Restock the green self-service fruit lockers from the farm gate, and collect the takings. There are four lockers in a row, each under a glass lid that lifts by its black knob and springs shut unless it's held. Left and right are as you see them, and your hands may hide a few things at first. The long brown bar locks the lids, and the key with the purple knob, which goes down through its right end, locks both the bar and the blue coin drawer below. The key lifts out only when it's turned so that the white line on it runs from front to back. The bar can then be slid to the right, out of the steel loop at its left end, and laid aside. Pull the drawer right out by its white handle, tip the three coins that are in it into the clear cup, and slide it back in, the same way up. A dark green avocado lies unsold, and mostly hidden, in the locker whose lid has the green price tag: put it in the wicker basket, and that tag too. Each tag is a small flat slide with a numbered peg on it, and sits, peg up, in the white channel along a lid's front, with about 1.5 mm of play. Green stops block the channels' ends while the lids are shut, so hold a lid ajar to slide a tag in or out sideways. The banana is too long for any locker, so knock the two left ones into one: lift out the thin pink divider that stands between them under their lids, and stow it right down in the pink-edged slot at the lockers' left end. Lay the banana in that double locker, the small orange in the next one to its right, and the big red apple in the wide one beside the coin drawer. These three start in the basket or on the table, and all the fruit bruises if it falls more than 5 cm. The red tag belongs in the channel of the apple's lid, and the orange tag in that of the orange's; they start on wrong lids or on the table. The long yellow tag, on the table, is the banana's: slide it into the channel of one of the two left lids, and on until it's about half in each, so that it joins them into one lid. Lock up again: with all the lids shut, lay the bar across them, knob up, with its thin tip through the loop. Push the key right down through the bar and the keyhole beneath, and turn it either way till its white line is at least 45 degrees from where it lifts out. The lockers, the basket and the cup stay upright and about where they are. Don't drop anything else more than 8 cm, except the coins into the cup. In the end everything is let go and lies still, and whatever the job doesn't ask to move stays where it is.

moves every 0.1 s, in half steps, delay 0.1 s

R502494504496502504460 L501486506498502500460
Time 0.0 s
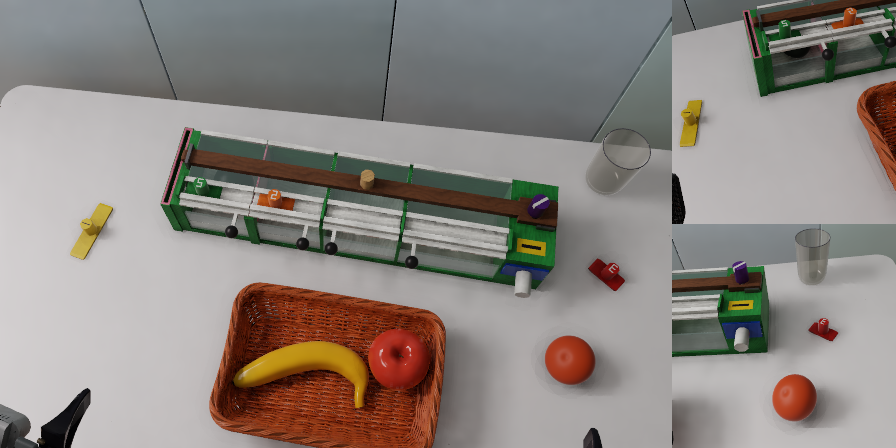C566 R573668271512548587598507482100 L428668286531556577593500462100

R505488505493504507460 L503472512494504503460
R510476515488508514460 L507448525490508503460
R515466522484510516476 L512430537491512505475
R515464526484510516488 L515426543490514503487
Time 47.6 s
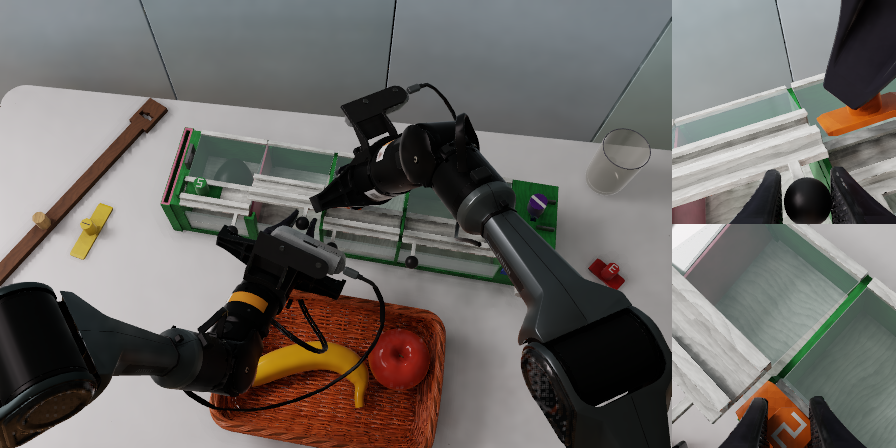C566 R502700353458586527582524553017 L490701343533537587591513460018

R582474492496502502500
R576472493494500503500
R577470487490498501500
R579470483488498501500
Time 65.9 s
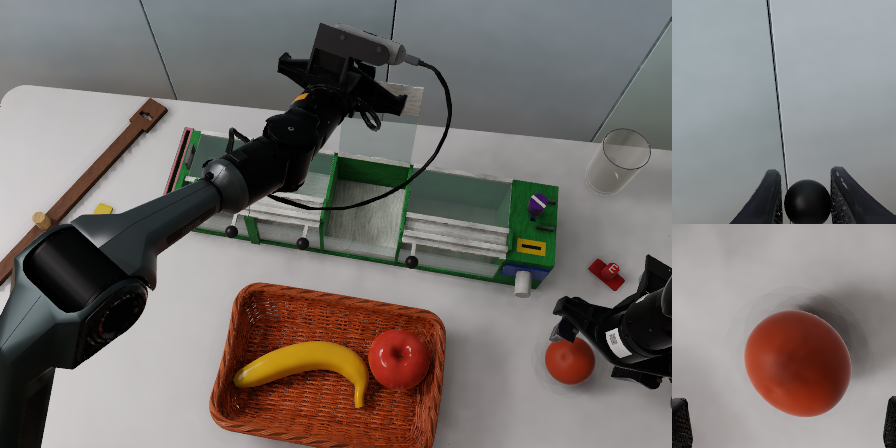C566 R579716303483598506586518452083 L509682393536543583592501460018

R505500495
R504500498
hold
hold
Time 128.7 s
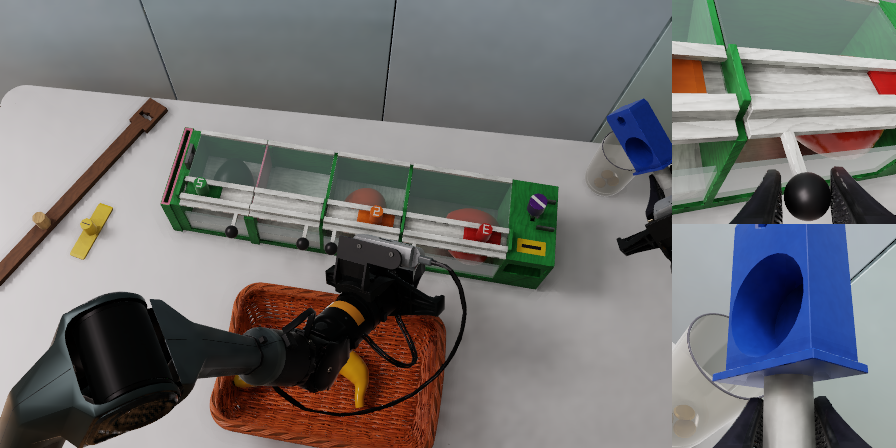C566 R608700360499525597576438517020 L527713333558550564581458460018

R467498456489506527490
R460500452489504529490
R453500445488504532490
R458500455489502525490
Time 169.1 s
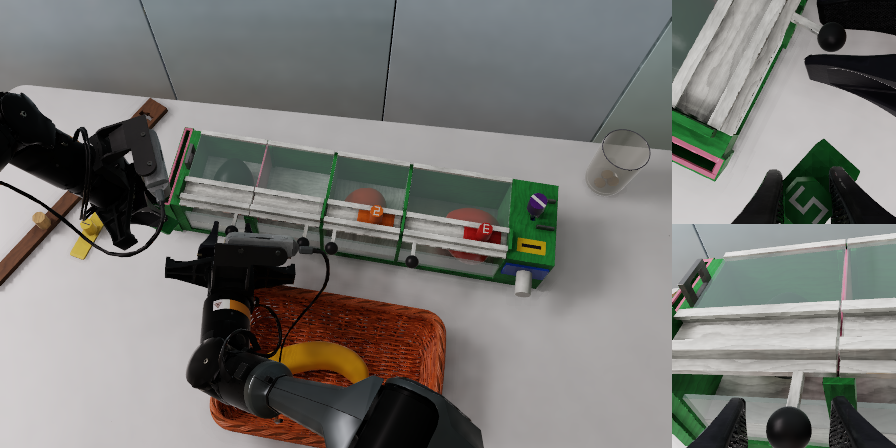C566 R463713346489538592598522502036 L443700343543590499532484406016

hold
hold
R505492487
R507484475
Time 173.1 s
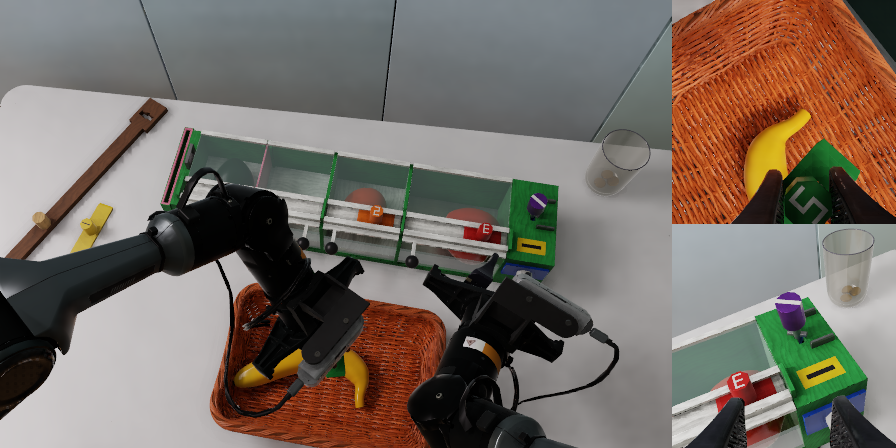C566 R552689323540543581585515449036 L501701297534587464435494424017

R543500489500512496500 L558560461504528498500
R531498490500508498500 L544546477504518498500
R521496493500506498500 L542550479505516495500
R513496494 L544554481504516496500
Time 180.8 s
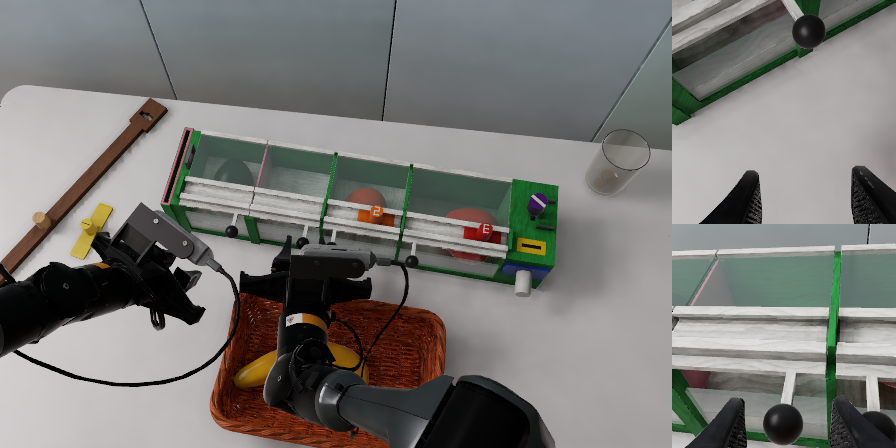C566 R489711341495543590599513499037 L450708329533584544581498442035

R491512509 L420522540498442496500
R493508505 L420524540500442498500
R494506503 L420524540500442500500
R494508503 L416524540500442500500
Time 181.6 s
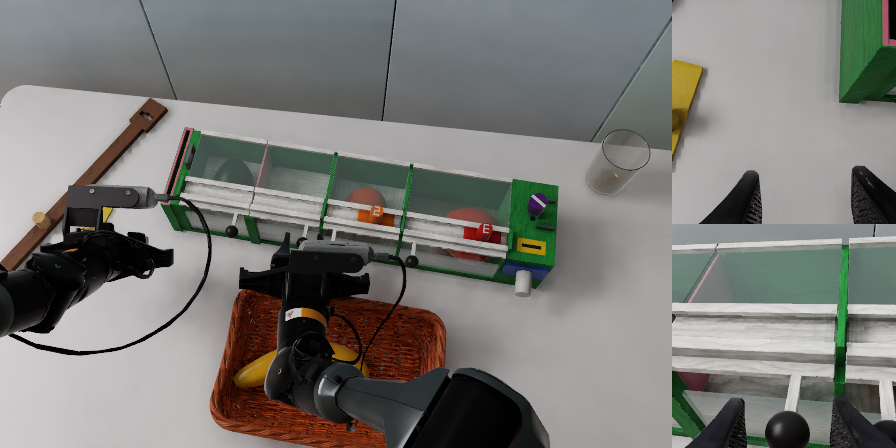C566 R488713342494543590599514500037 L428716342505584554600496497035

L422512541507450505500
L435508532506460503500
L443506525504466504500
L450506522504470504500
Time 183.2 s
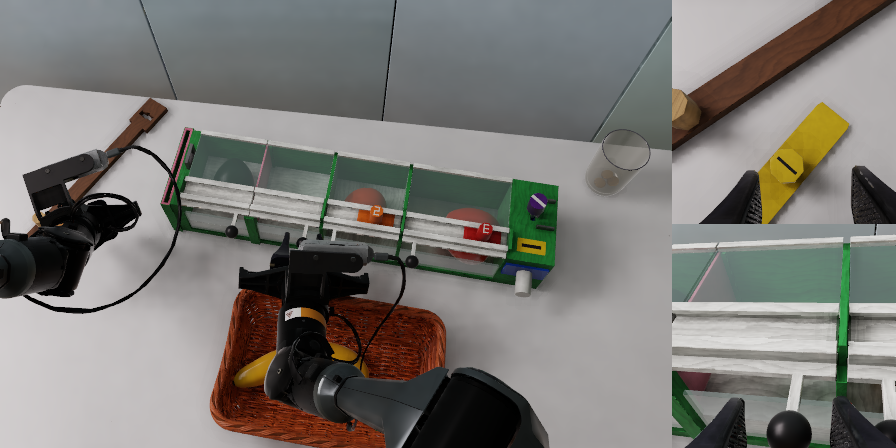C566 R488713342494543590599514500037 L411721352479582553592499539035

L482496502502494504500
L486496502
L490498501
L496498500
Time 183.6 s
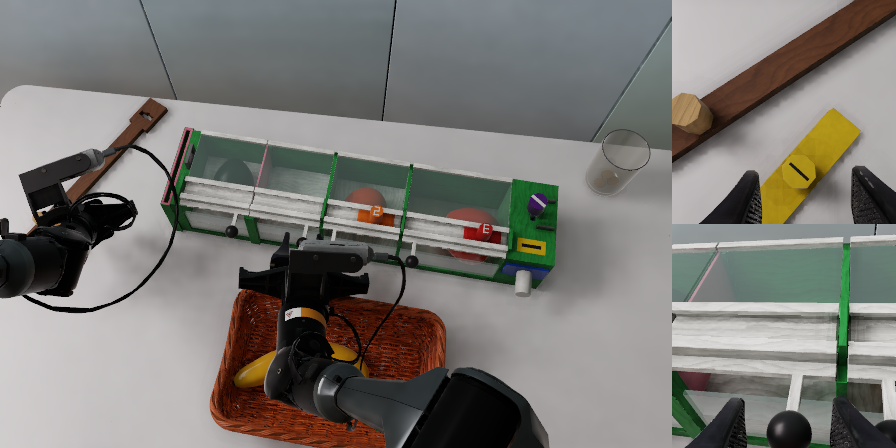C566 R488713342494543590599514500037 L409721352476581553591500541035

hold
hold
hold
L500508504500502500495
L499516506500500500495
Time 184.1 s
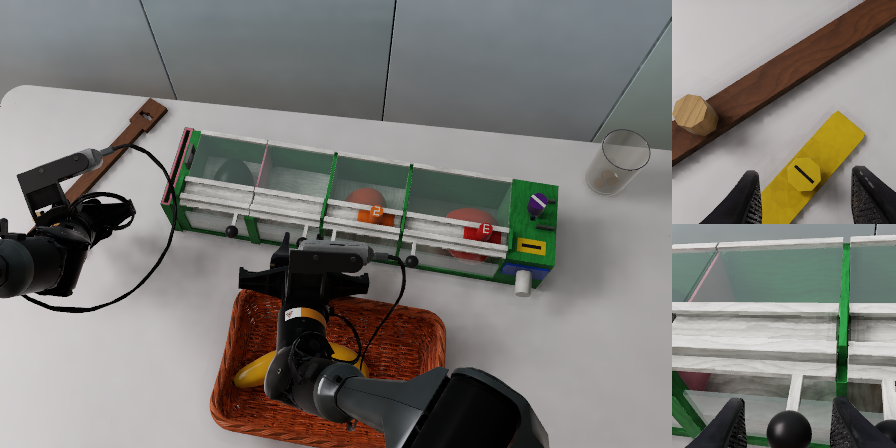C566 R488713342494543590599514500037 L409721352476581553591500541033

L497526510
L495530513
L495528513
L495524511
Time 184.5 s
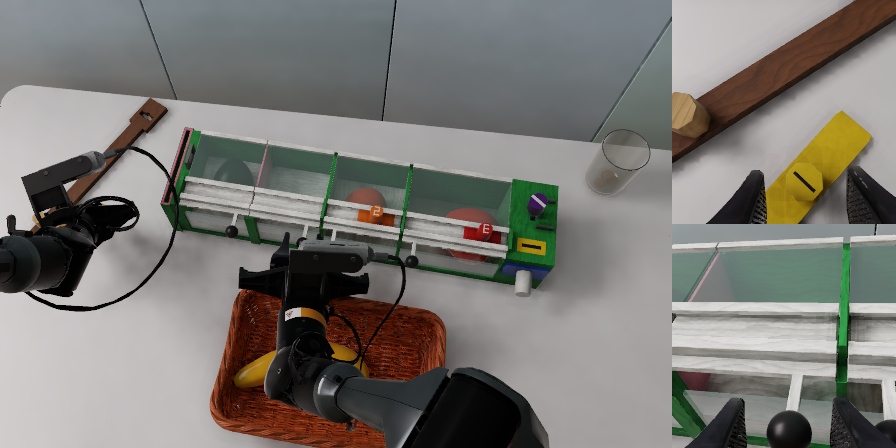C566 R488713342494543590599514500037 L408726353476582552591500541031

L497518508
L497514508
L497514508
L497516506
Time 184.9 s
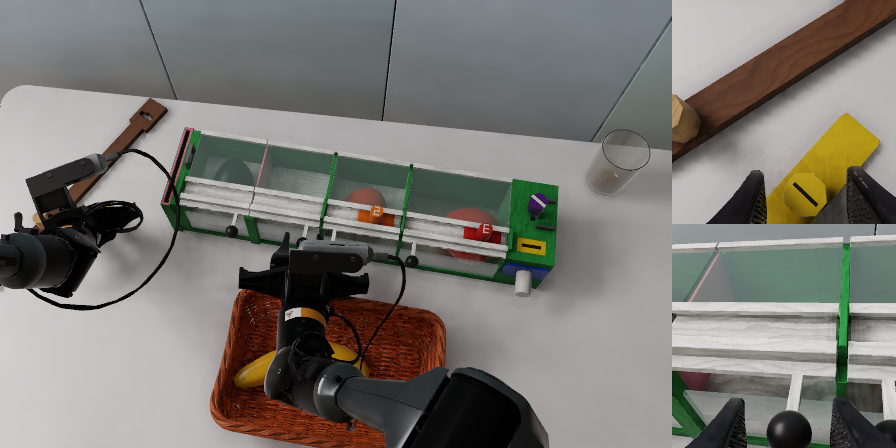C566 R488713342494543590599514500037 L408728354476582553591500541031

L497514506
L498508504
L498504502
L498500502
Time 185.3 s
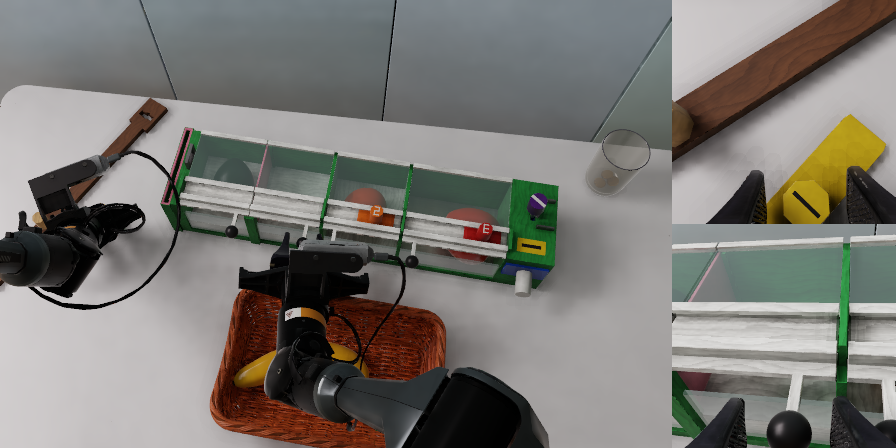C566 R488713342494543590599514500037 L407731355476582553591500541031

hold
hold
R502500500500502500475 L500500500500502500479
R502500500500502500475 L500500500500502500479
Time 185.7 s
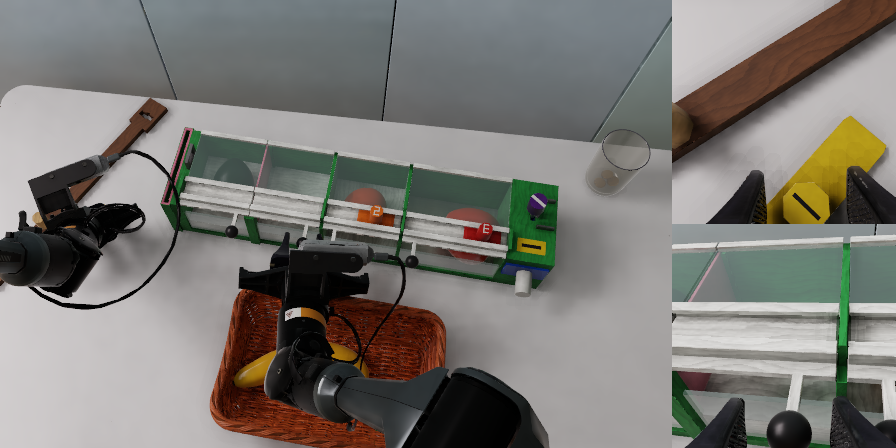C566 R488713342494543590599514500031 L407731355476582553591500541026

R502500500500500500486 L500500500500502500489
R502500502500500500494 L500500500500500500494
R502500500500500500494 L502500498500500500494
R500500500500500500494 L502500498500500500494
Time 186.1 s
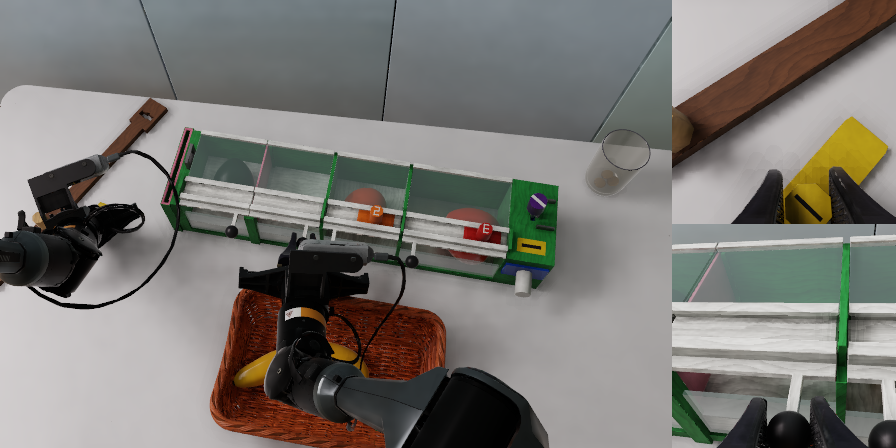C566 R488713342494543590599514500018 L407730356476581553591500541016

R500488500506500499504 L502490498500500500504
R500476500512500497500 L504478498
R502448504526500495500 L514456500501508492500
R503424508538502494500 L529440503502516486500
R503422512538500494500 L547436505503528477500
R503428512534500494500 L555440504503536473500
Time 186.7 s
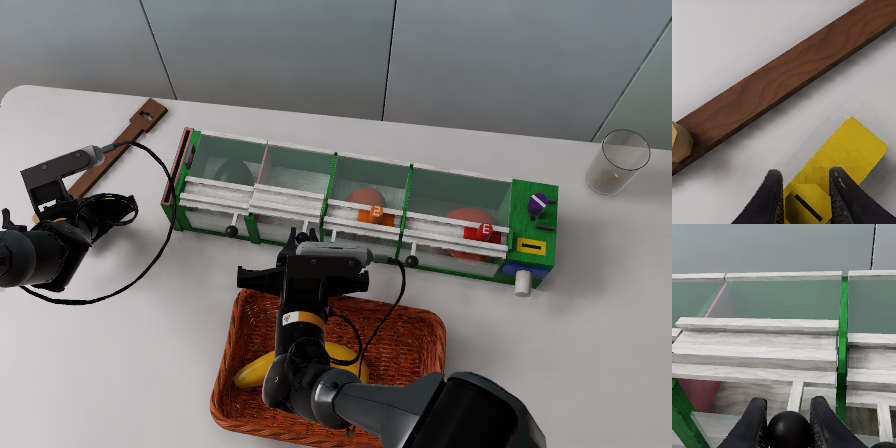C566 R488708343495534594599512501018 L409724357482581555593495537016

R501450508522500497500 L563444503499542474500
R498466504512498499500 L569444502497546476500
R500480502506498499500 L569440504494548485500
R500482502 L567436504491550493500
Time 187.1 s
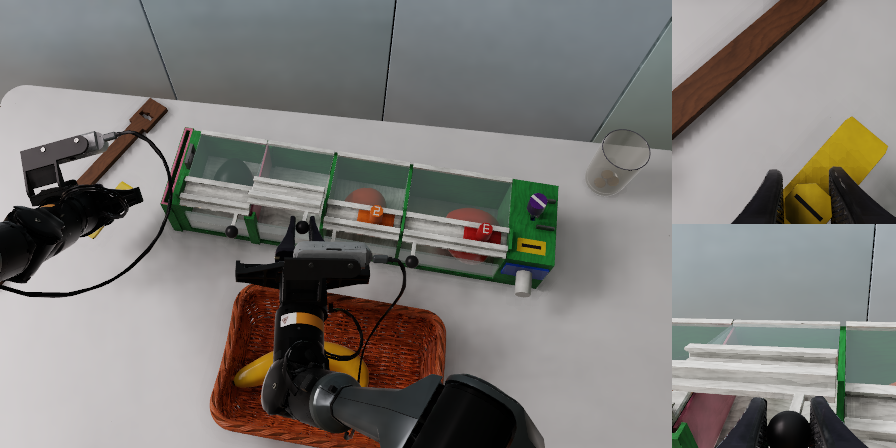C566 R488702344495525597599510502018 L420714358509582556597480514016

R498482502 L563438503488552503500
R498482502 L556442499485548512500
R498484502 L554448498486546518500
R498488500 L556450495486544520500
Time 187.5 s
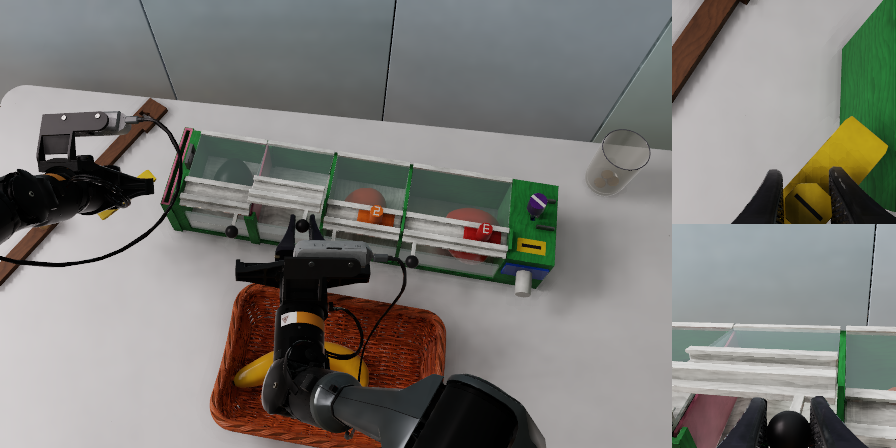C566 R488701344495524597599510502018 L428706359519586548598483491016

R500494500 L556460497488544516500
L558470497488544514500
L562486499487548506500
L568496498486552500500
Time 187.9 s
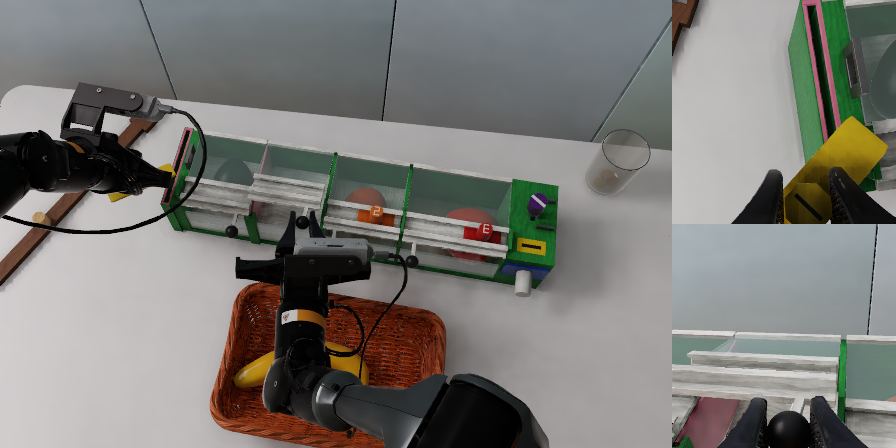C566 R488700345495523597599510503018 L436699360522590538595489470016

L570500498487554495500
L576498497487552493500
L576496495487550493500
L570496494487546493500
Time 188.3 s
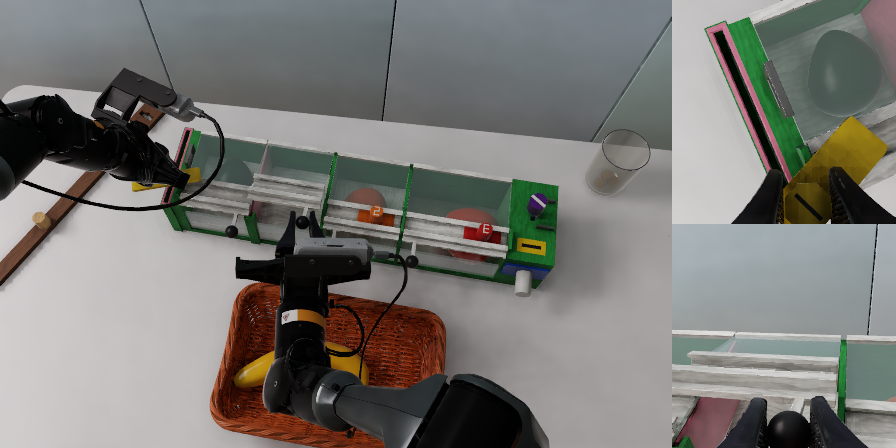C566 R488700345495523597599510503018 L446700361533592523582485444016

L558496493489538493500
L547496492491532493500
L541496493493528495500
L537494492493524495500
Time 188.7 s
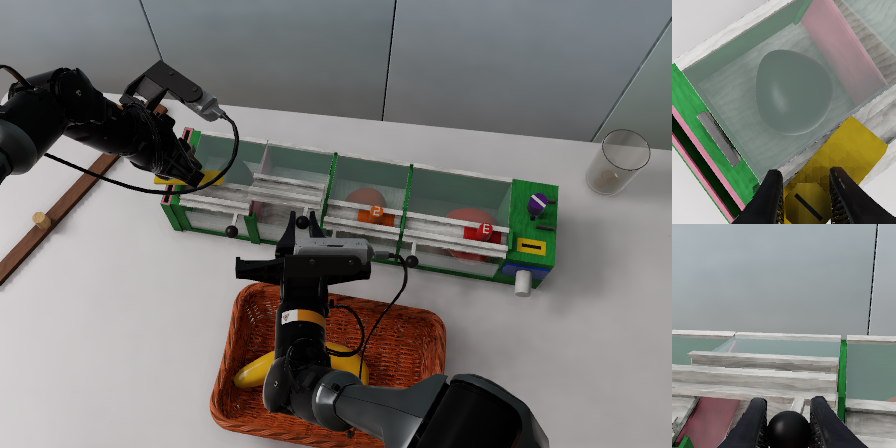C566 R488700345495523597599510503018 L452700361538592513572480433016

L535494492493522495500
L535494490493520495500
L527494491495516495500
L529494489495516495500
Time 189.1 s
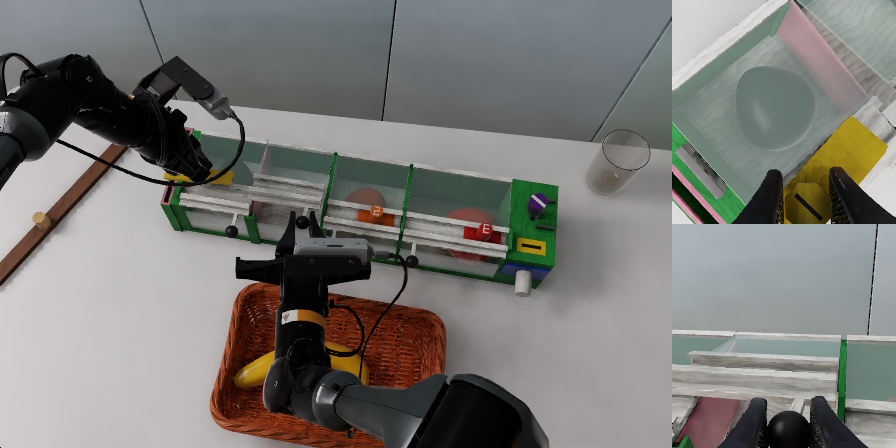C566 R488700345495523597599510503018 L456700362540591507565478427016

L529494491495518495500
L527494491498516496500
L523494489498512496500
L519494490498508496500
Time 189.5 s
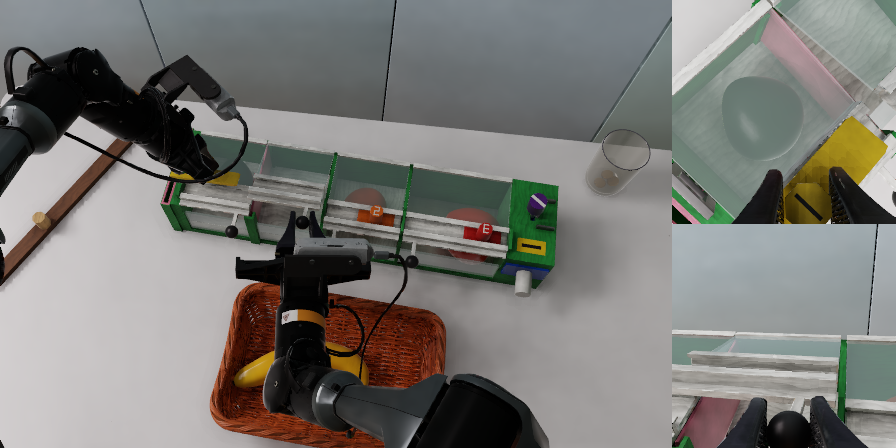C566 R488700345495523597599510503018 L457700362541591504561477424016

L515492490498506496500
L515492492498506496500
L515492490498506496500
L511494493
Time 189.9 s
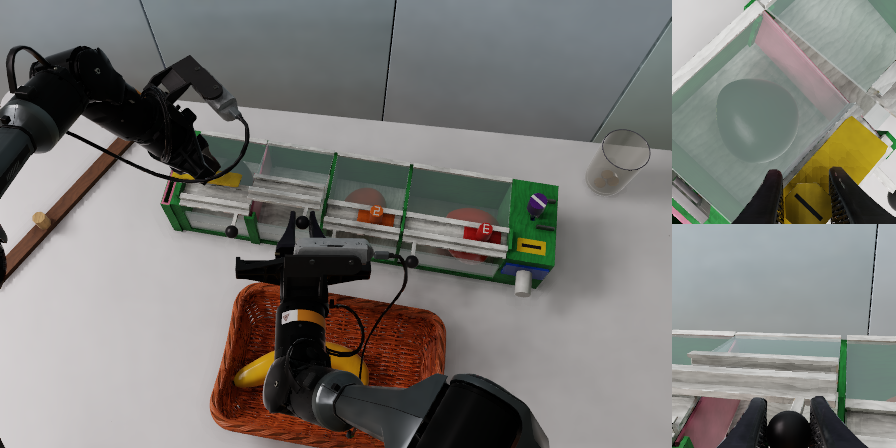C566 R488700345495523597599510503018 L459699362542591503559476423016

L507498495
hold
hold
hold
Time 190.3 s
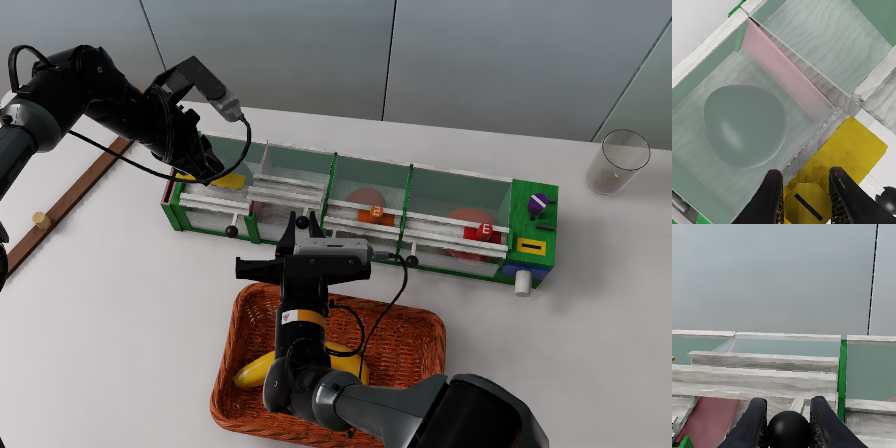C566 R488700345495523597599510503018 L460699361542591502558475422016

hold
L502500500
L504498500
L510498501500498500500
L514500500
L512500501
L512502501
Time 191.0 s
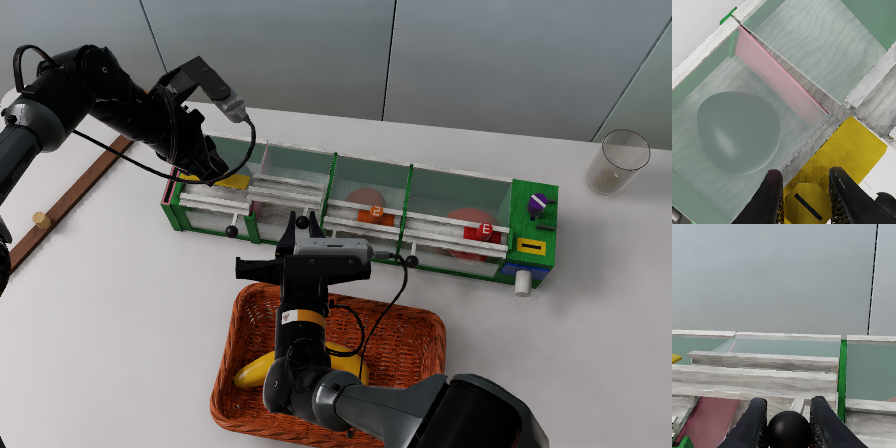C566 R488700345495523597599510503018 L461699361543590502557475422016

L514502500
L512502501
L518502498
L522502497
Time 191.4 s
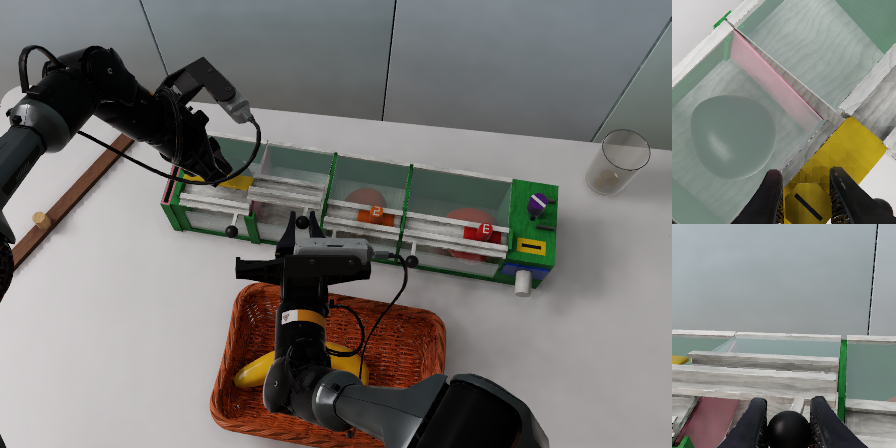C566 R488700345495523597599510503018 L463699360542591502558474422017

L522502497
L522500495
L520500498
L516500498
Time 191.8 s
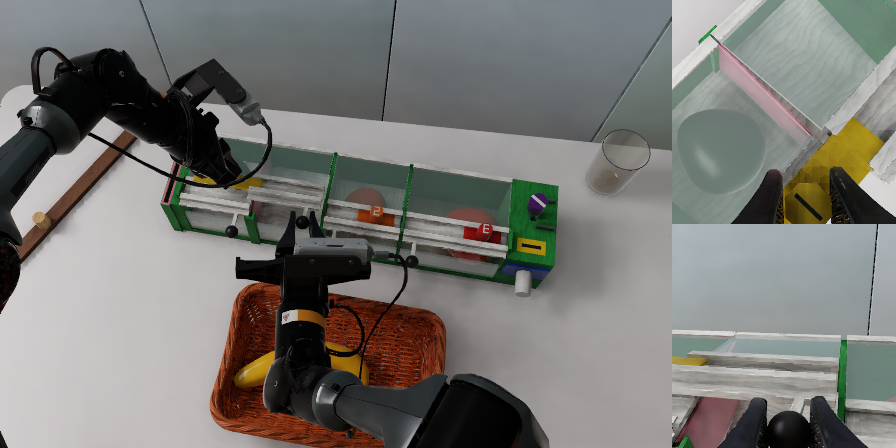C566 R488700345495523597599510503018 L466699360542591502557475422017

L518498498
L518498498
L516500498
L516498498
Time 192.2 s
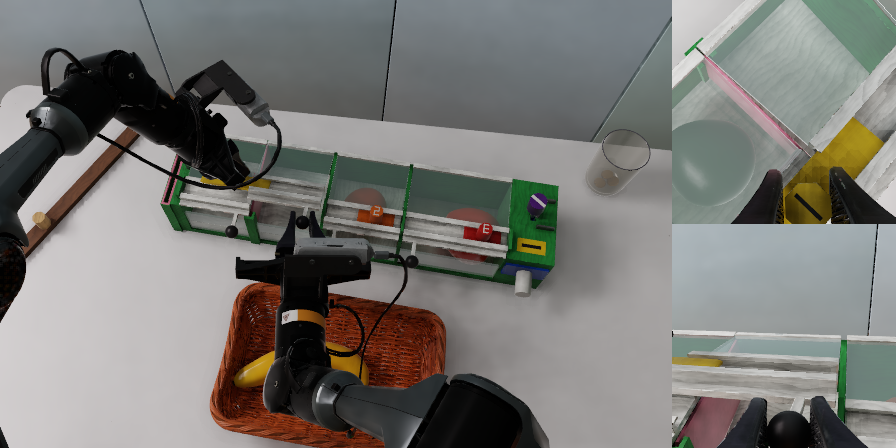C566 R488700345495523597599510503018 L468699359543590501557474422017

L518498498
L518500498
L518500498
L518498498
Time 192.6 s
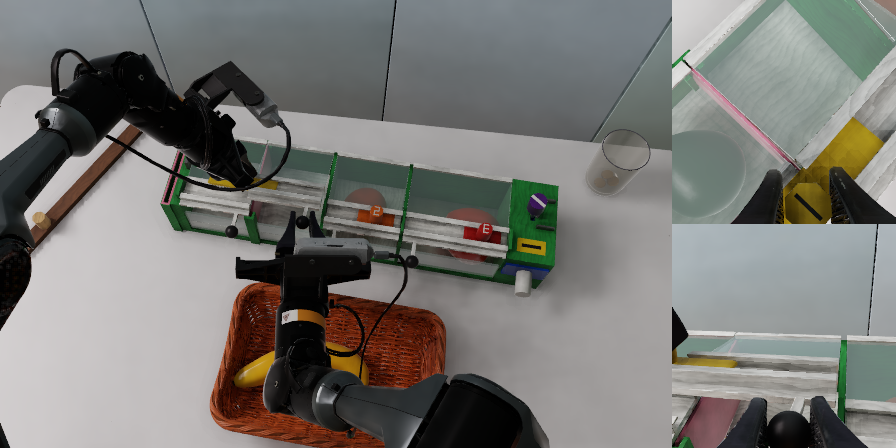C566 R488700345495523597599510503018 L471699359542591501557474422017

L516498498
L516500498
L518500498
L518498498
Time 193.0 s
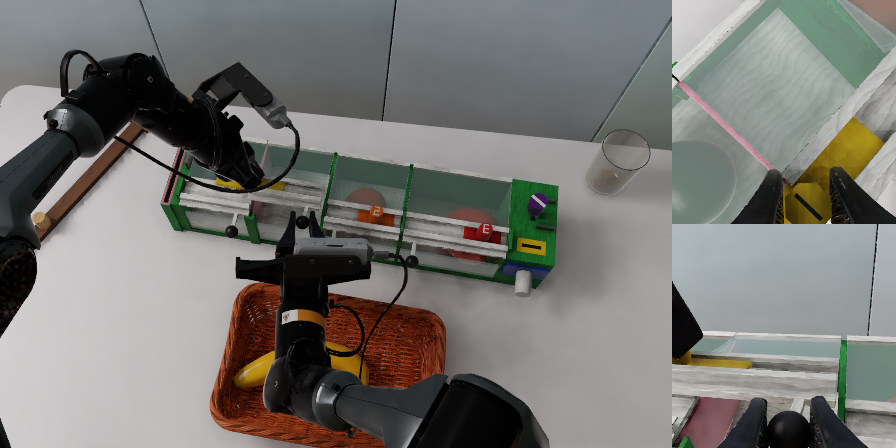C566 R488700345495523597599510503018 L473699359542591501558474422017

L518498498
L518500498
L516498498
L516498498
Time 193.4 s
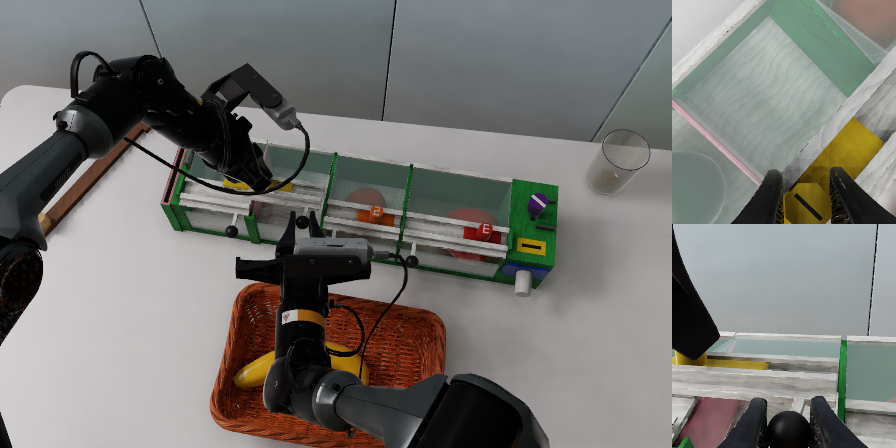C566 R488700345495523597599510503018 L476699358542591501558474422017

L518500498
L516498498
L518498498
L518500498
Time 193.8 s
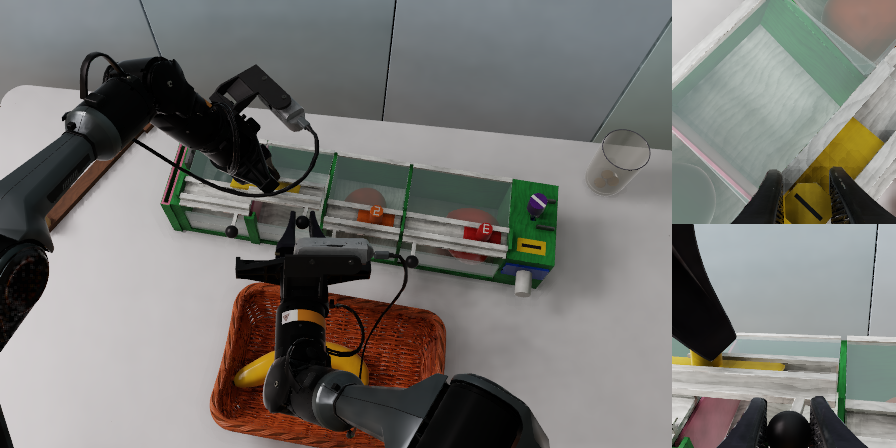C566 R488700345495523597599510503018 L478699358542591501558474422017

L516500498
L518498498
L518500498
L516498498
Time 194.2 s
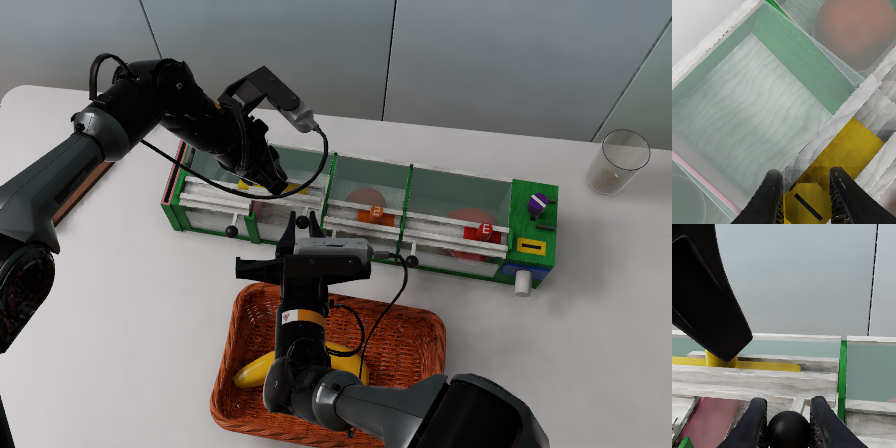C566 R488700345495523597599510503018 L481699357542591501558474422017

L516498498
L518500498
L514500498
L512498499
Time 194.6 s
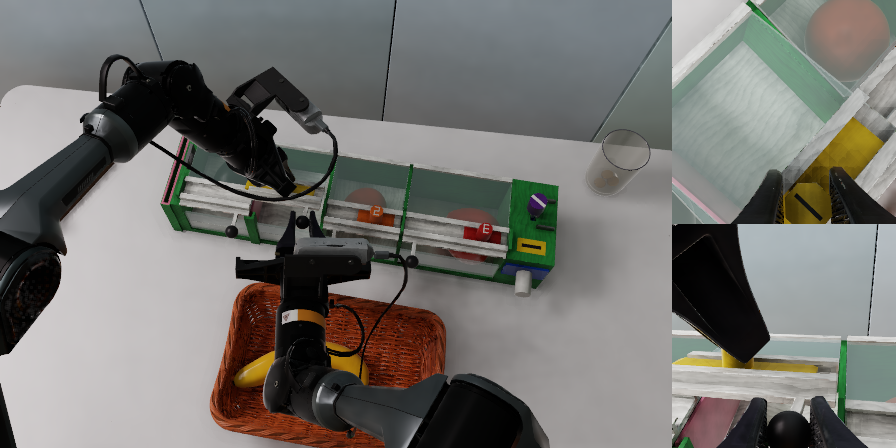C566 R488700345495523597599510503018 L483699357542591501558474423017

L510498499
L506500499
L504500500
hold
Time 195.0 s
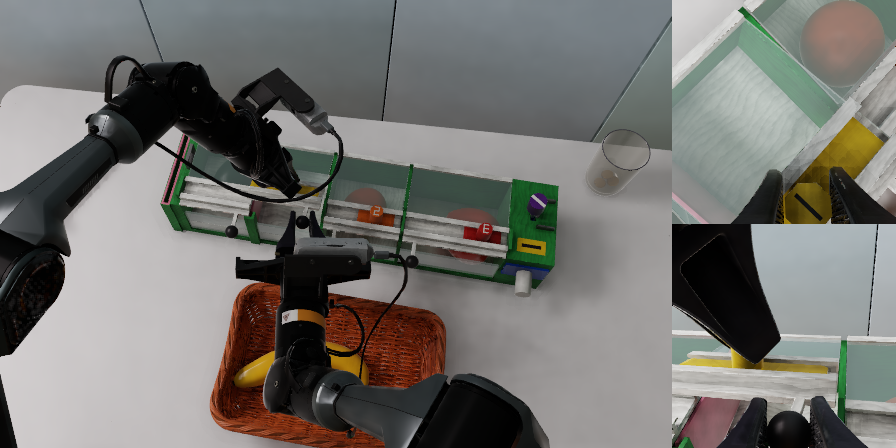C566 R488700345495523597599510503018 L485699357542591501558474423017

hold
R500508496498502500500 L502502500506498499500
R500514496494502501500 L502506498510498499500
R499518494492502501500 L500508498514498498500
R499520494492502501500 L498508498514498498500
R501520494490502501500 L496508498516500498500
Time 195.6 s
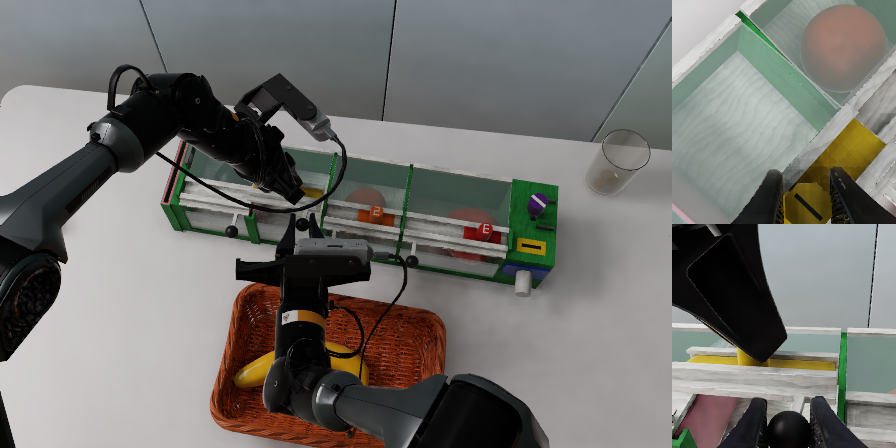C566 R488701344495525597599511503018 L485701356543590506559478422017

R501522494490502501500 L496508498516500498500
R499524494490502501500 L496510498516500498500
R500520496492502501500 L496508498514500496500
R502522496490502501500 L496508498514500496500
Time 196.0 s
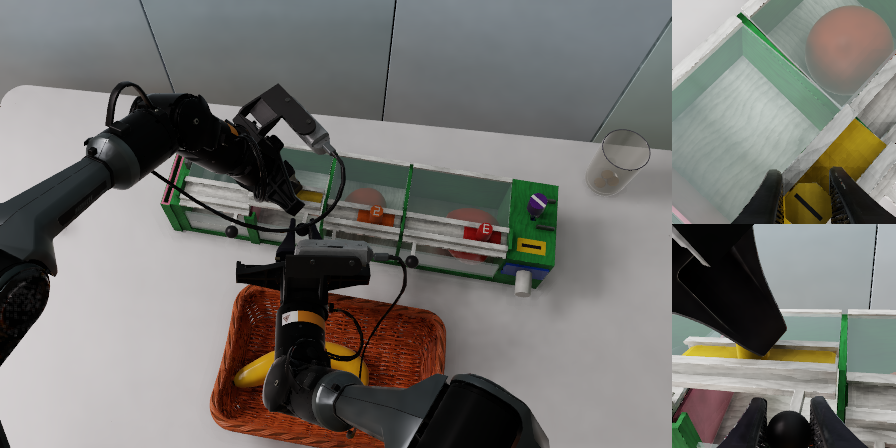C566 R488704344494529596599511502018 L485702355543589513558483421017

R502524496490502501500 L496510498514500496500
R502526498488502501500 L496510498516500498500
R502524498490502501500 L496510498514500498500
R504526498490502501500 L494510499514500498500
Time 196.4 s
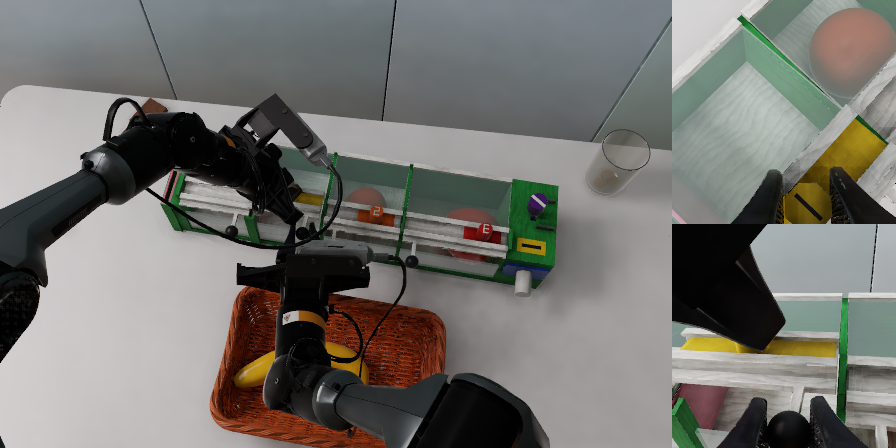C566 R488706343494533594599512502018 L485703355545587520558489419017

R504526500490502501500 L494512499514500498500
R504530500488502501500 L494514499514500498500
R504528500488502501500 L494512499512500499500
R504528500488502501500 L494514499512500499500
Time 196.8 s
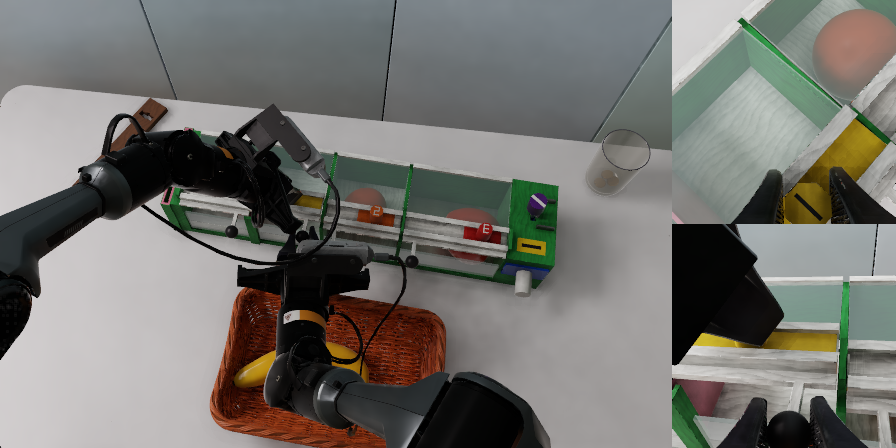C566 R488708343494537593599513502018 L485705354546585525557493418017

R504530500488502501500 L494514499514498498500
R504532502488502501500 L494516499516498498500
R504530502490504501500 L494514499514498498500
R504524502492504501500 L494510501508498499500
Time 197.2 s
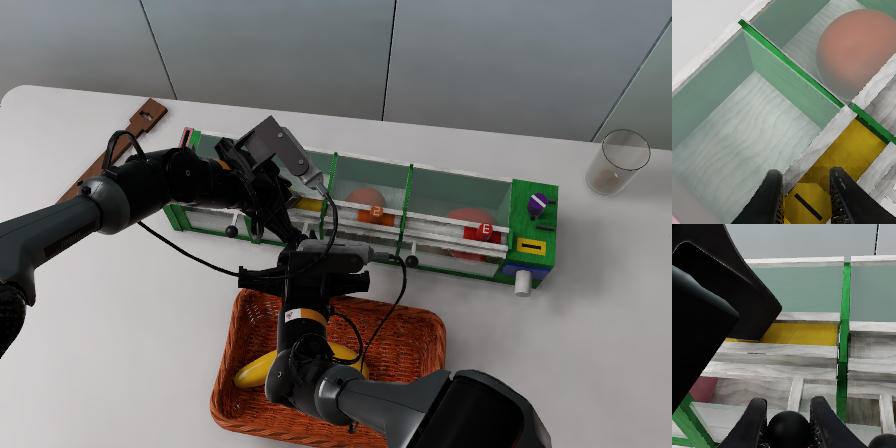C566 R488711342493541591599514501018 L485706354547582532557499418017

R504518502494504501500 L494506501
R504514502 L496504500
R504514502 L494504503
R504514502 L494504503
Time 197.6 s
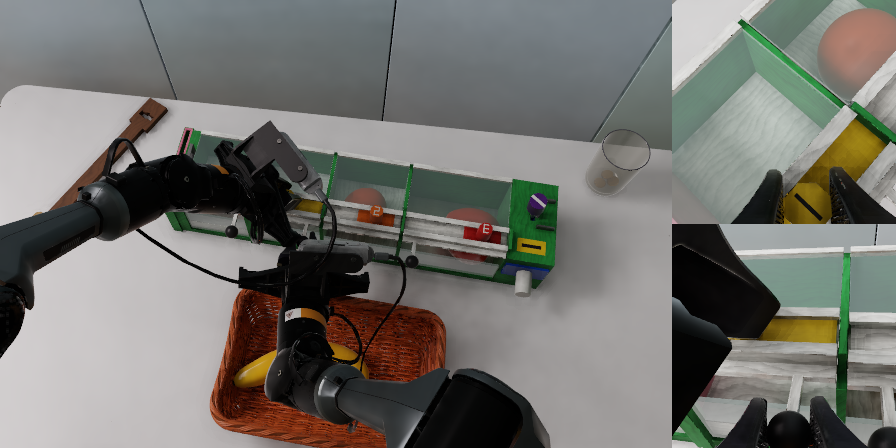C566 R488712342493542591599514501018 L485706354548582533557499418017

R504514502 L496504500
R504512502 L496504500
R504512502 L496504502
R504512502 L496504502
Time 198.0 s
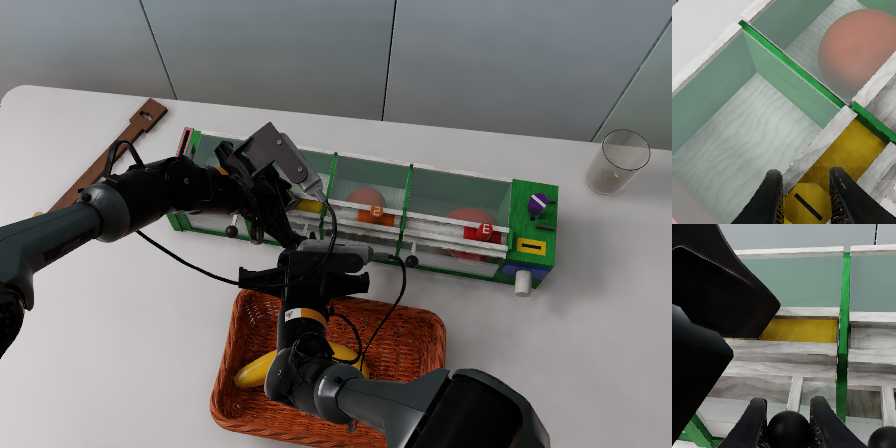C566 R488712342493542591599514501018 L485706354548581533557500418017

R504512502 L496504500
R504512502 L496504500
R504512502 L496502502
R504510502
